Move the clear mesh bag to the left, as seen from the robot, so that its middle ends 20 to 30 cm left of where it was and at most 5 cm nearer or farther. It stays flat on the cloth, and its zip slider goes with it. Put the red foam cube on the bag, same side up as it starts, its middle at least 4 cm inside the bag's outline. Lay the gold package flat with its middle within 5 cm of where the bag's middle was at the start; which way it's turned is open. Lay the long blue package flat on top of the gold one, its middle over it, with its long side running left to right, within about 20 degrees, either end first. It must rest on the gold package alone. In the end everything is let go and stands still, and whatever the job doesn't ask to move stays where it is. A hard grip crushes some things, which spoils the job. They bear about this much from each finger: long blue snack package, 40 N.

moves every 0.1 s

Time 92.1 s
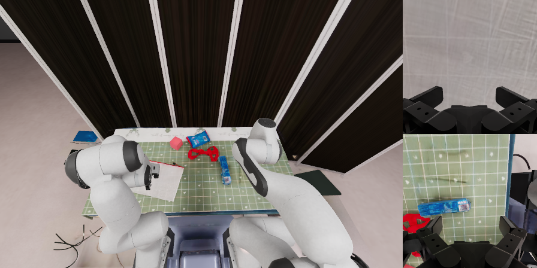C551 R565696355498600497499497400085e564609239 L417772363499600501506501400085e428612314

L491499487
L494475488
L495451489
L501430496
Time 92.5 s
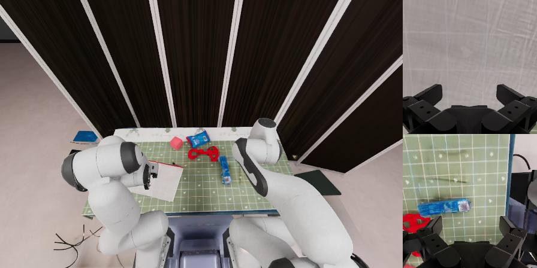C551 R565696355498600497499497400085e564609239 L416768363500600499505499400085e429610309

L505414504
L506430501
L511432506
L515436510
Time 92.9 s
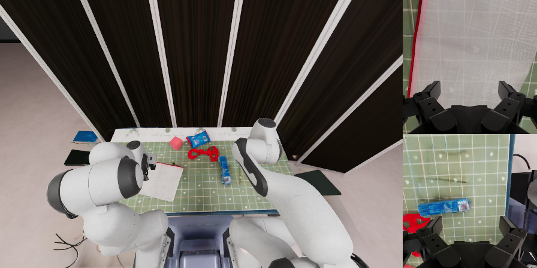C551 R565696355498600497499497400085e564609239 L417748367498600500505500400085e436602290

L515455506
L512470503
L509486496
L507495492499499497500
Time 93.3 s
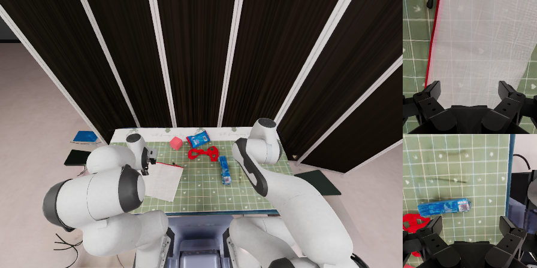C551 R565696355498600497499497400085e564609239 L418739371498600501504501400085e439601283

L506497491498499497500
L506497491
L505496493
L503495495
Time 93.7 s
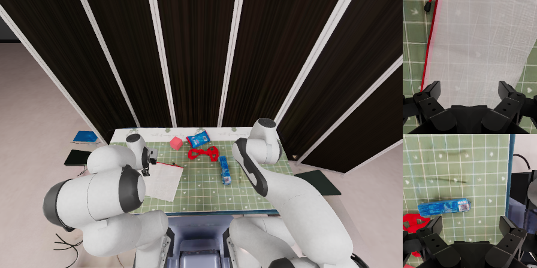C551 R565696355498600497499497400085e564609239 L420740369500600499505499400085e439601283

L500495496
L498496497
L498498497
L498500497
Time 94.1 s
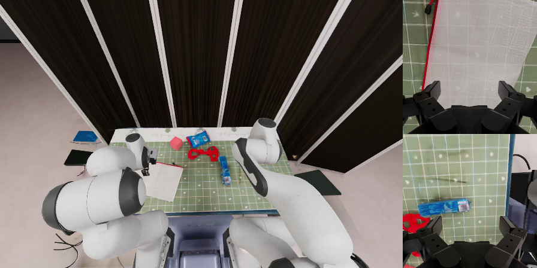C551 R565696355498600497499497400085e564609239 L420738369500600500505500400085e440601281

L498502498
L499502499
hold
hold
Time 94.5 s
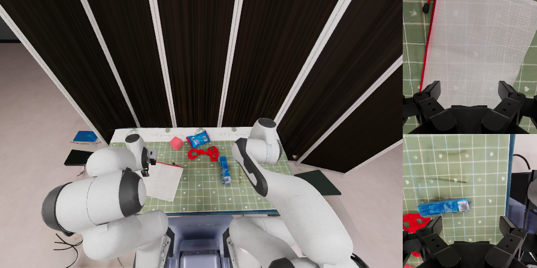C551 R565696355498600497499497400085e564609239 L420738368500600499505499400085e440601281

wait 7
L500500504e499500502
L502499510501497500500e498501506
L506498519501494499500e496501513
L510497531500489499500e494502522
L515497543500485498500e491504532
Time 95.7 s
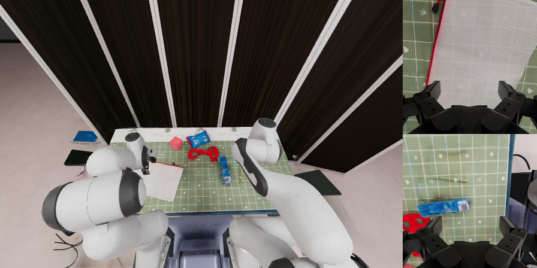C551 R565696355498600497499497400085e564609239 L420736372500600502510502401085e440601282

L521499554498482498500e489507544
L526503561497479497500e488510555
L527507566496477497500e489513563
L528510570495475497500e491517568
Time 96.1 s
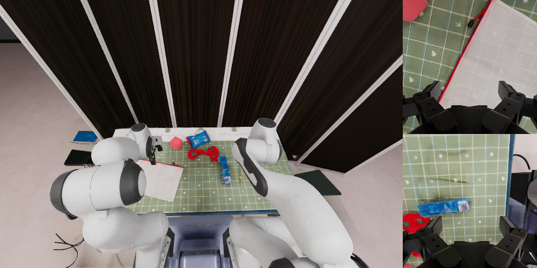C551 R565696355498600497499497400085e564609239 L427733388502600505531504405085e438603291

L530513572494473498500e494521570
L531515572494472499500e499525571
L531517572494472500500e503529570
L531520569495473501500e508532567
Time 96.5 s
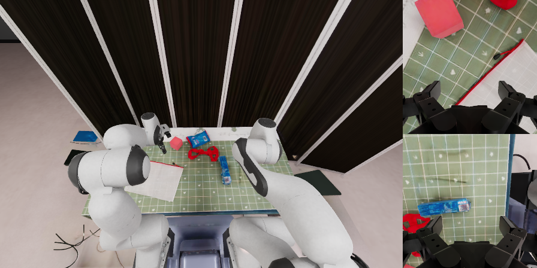C551 R565696355498600497499497400085e564609239 L438734408505600503556500417085e437608307

L531521565495473502500e512534563
L530522561495474503500e515535558
L529522555495476504500e517536553
L527522550496478505500e518535547
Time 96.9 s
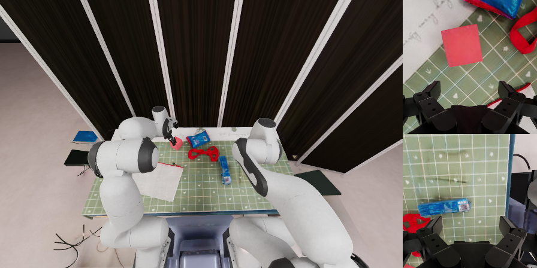C551 R565696355498600497499497400085e564609239 L449738425506600502576497435085e440615321

L523521543496480505500e518533541
L518519536497483506500e517530535
L512517529497487506500e515526528
L506513521497491506500e511520521
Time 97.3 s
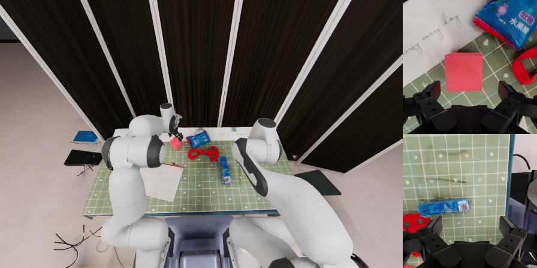C551 R565696355498600497499497400085e564609239 L456742434505600502585497448085e443621329

L499510514498495506500e508515515
L495508509498497506500
L493506505498498505500
L493506504498498505500
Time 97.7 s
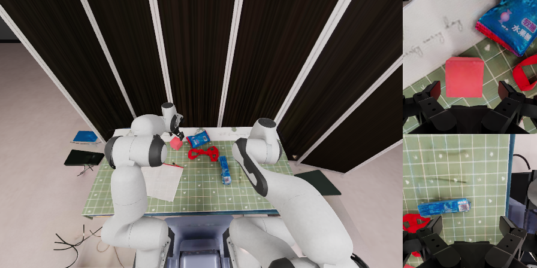C551 R565696355498600497499497400085e564609239 L457742436505600502586497450085e444623331

L494506503498498505500
L495506503498499505500
L496506504498499504500
L499505504499500503500
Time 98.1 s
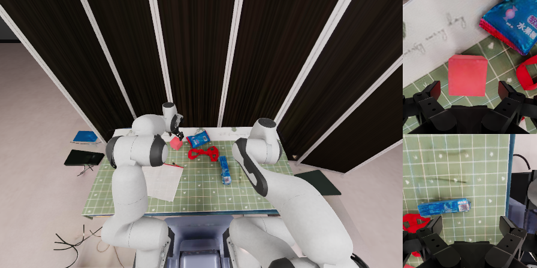C551 R565696355498600497499497400085e564609239 L456743436501600500587499451085e445624331

L500504503
L500502501
hold
L499498499
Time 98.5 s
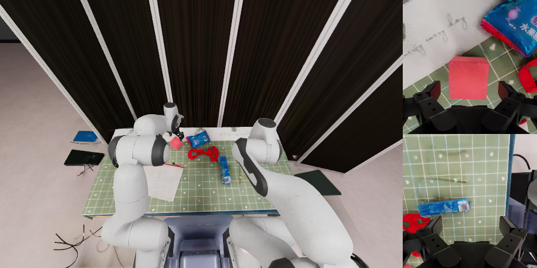C551 R565696355498600497499497400085e564609239 L456744437500600500587500451085e445625333

L499498499
L499498499
L500498498
L500498498
L500498498
L500498498
L500498498
L499506499500502500500
L498514501500504500500
L498523501500505500500
L498531502500505499500
L499537503500504499500
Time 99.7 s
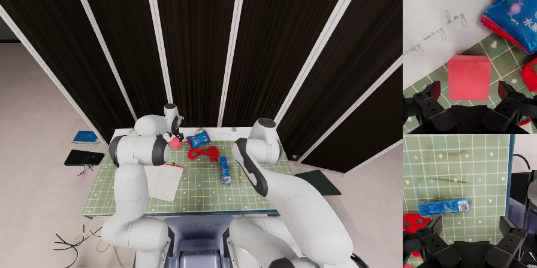C551 R565696355498600497499497400085e564609239 L455748436499600498586500448085e446627334

L499539505501503499500
L499539506502502499500
L499538507502502499500
L500528507502502499460
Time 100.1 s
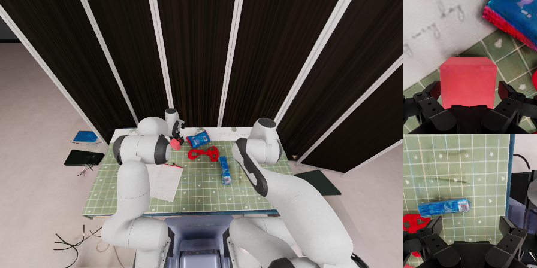C551 R565696355498600497499497400085e564609239 L455758435499600498585500448085e446631337

L500518507502502499460
L500509508502502499460
L500504509502502498460
L500505508502502498460
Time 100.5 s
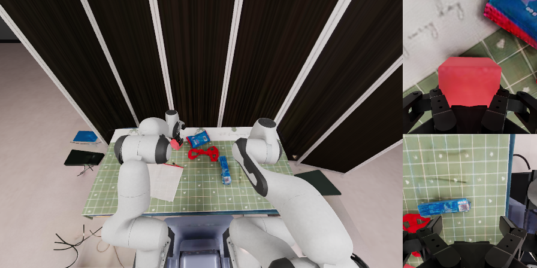C551 R565696355498600497499497400085e564609239 L455760436499600498585500448056e446632339

L500506507502502498460
L500506506502501499460
L501506505
L502505503
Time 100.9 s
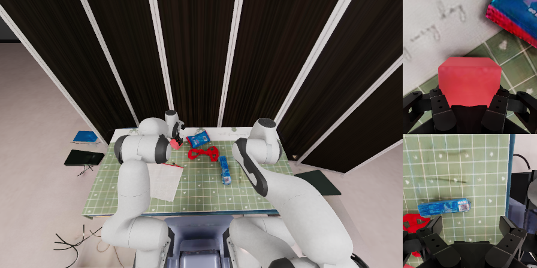C551 R565696355498600497499497400085e564609239 L455761437499600500585500447056e446633339

L502503502
L502503501
L501485499
L501468497
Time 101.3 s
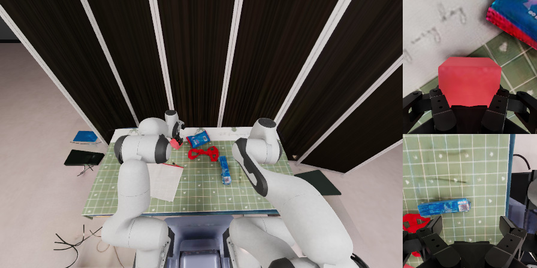C551 R565696355498600497499497400085e564609239 L455760438500600500584501446056e445632339

L500452495
L499437491
L498444488
L498458486
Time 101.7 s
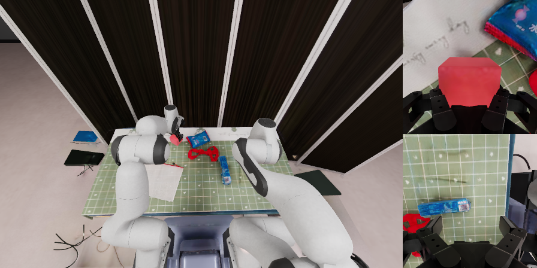C551 R565696355498600497499497400085e564609239 L455749440500600502584501446056e445629336

L498475484
L498487483497500500490
L498492483497500500490
L498491485
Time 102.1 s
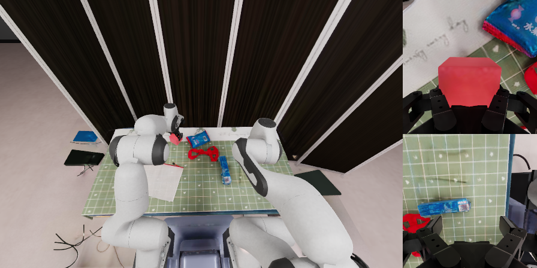C551 R565696355498600497499497400085e564609239 L455747438500600501584501446056e445627334

L499490489
L499491493
L500494497
hold
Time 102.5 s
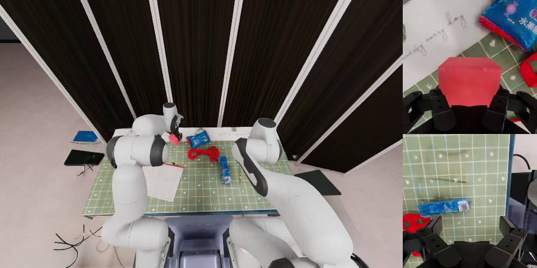C551 R565696355498600497499497400085e564609239 L455743436500600500584500446056e445624332

L500502501
L501504502
L501503502
L501503503
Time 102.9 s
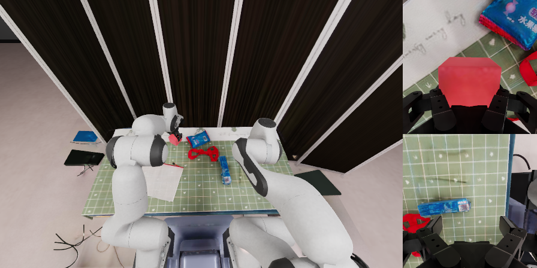C551 R565696355498600497499497400085e564609239 L455744435500600500584500446056e445624331

L501502504
L501502504
L501502504
L501502504
L501502504
L496504489
L491504475
L486505462
L487501461
L486496454
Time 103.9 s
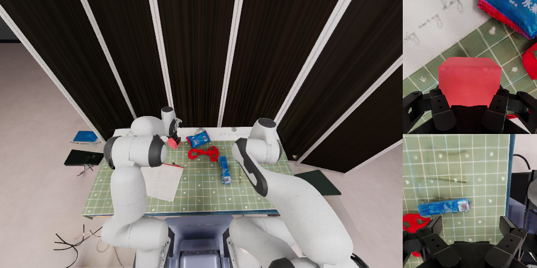C551 R565696355498600497499497400085e564609239 L452748429500600499584499446056e444622329

L485492450
L484492446
L486491453
L486492451
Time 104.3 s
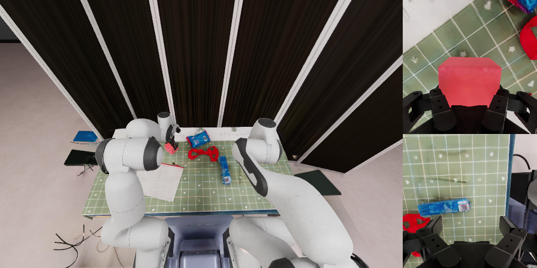C551 R565696355498600497499497400085e564609239 L448748417500600499584499446056e442616323

L485493450
L484495446
L486495454
L485494453
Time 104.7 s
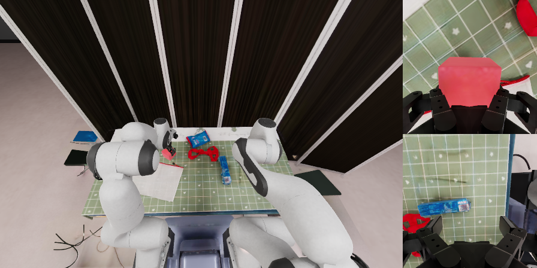C551 R565696355498600497499497400085e564609239 L445749405500600499584499446056e441612316

L484494451
L483494448
L486494455
L486495453
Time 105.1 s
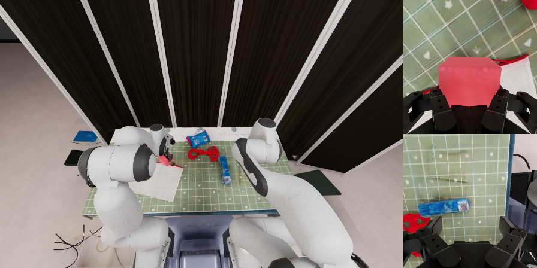C551 R565696355498600497499497400085e564609239 L441750394500600498584499446056e440608309

L485496452
L484498448
L486497455
L487505457
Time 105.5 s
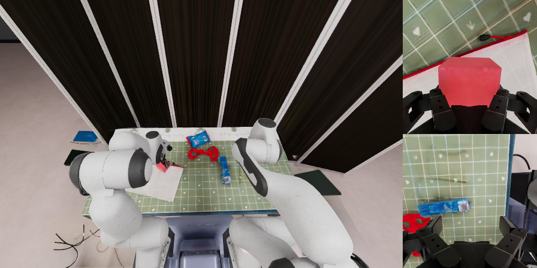C551 R565696355498600497499497400085e564609239 L437752382500600498584499446056e439606303

L488513460
L491513466
L494513475
L497512485
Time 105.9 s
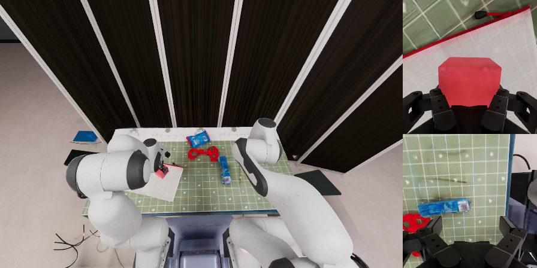C551 R565696355498600497499497400085e564609239 L435756374500600499584499446056e438605302

L498509493
L498509496
L498508497
L499507497
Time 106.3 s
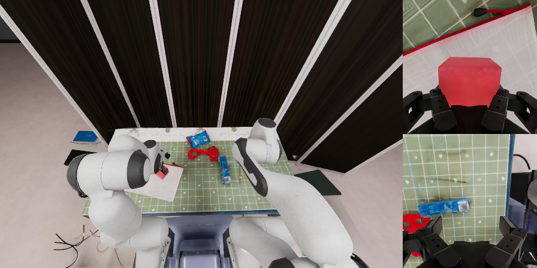C551 R565696355498600497499497400085e564609239 L435757373500600500584500446056e438606303

L499506496500500500529
L499504497500500500529
L499504497500500500529
L499504497500500500523
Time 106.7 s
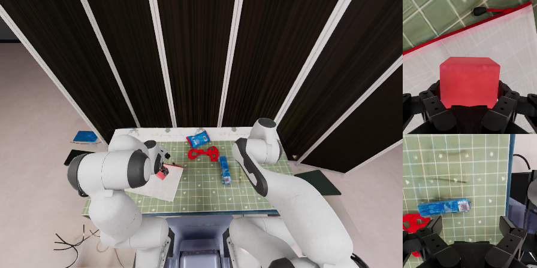C551 R565696355498600497499497400085e564609239 L435758373500600500584500446080e438606303

L499503497500500500510
L499503497
L499502498
hold
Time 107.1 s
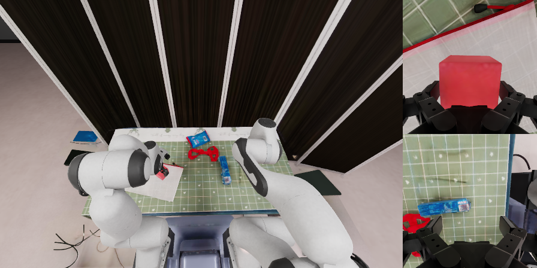C551 R565696355498600497499497400085e564609239 L435759372500600499584500446085e438606304

hold
hold
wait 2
L501477500
L500456500
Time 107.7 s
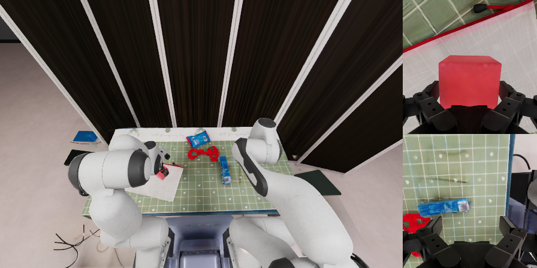C551 R565696355498600497499497400085e564609239 L435758372500600499584500446085e438606302

L490437501
L479423502
L465421501
L455426500
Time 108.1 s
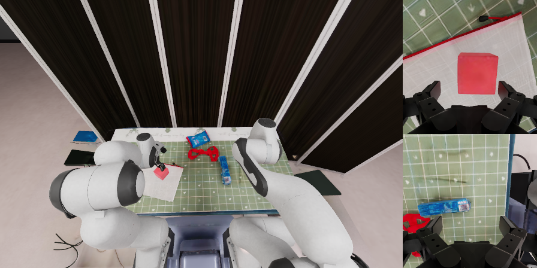C551 R565696355498600497499497400085e564609239 L430741375502600500585498447085e437602288

L447433498
L444438498
L458456497499500503500
L474472496499500503500
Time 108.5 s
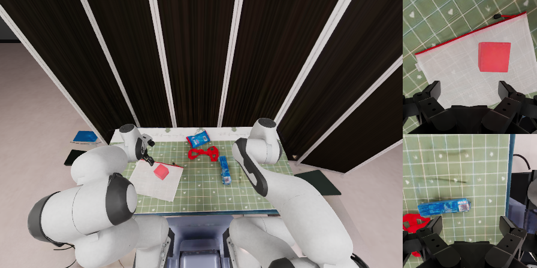C551 R565696355498600497499497400085e564609239 L417725376503600502585498447085e435601276

L487486495498500503500
L493492493498501503500
L493493493498501503500
L493493493498501503500
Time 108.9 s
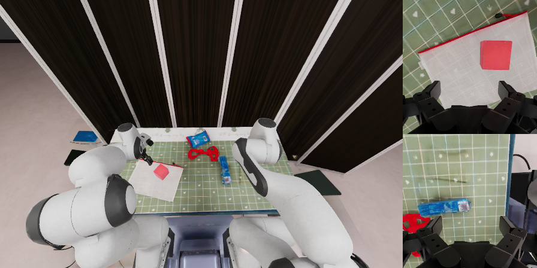C551 R565696355498600497499497400085e564609239 L416724375502600501584499446085e435601275

L494493495498500503500
L495493497
L497494498
L499496499
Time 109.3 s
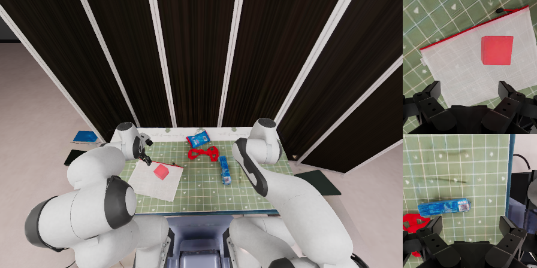C551 R565696355498600497499497400085e564609239 L415723374500600500584500446085e436601274

hold
hold
hold
L501502500
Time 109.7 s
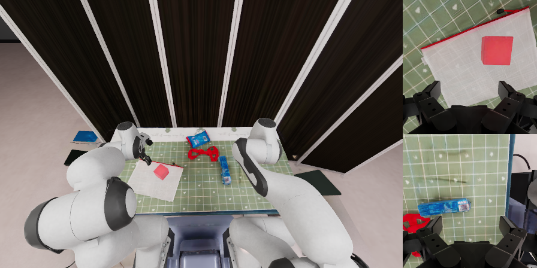C551 R565696355498600497499497400085e564609239 L415722374500600500585500447085e436601273

L500502500
L500502500
L500502500
L500502500
L500502500
L500502500
R504502502e499499503
R516506508500499500500e496495511
R534513516501498501500e493490524
R557523524501496501500e491484540
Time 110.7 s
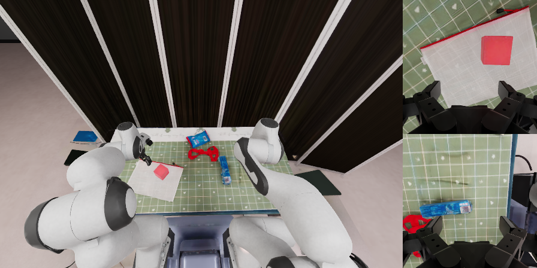C551 R569697357497600499500499400085e563608241 L415722374500600500585500447085e436601273

R580535527501495501500e492480558
R598545524500495500500e498478573
R610552517499494499500e507479582
R617556507498494498500e518483585
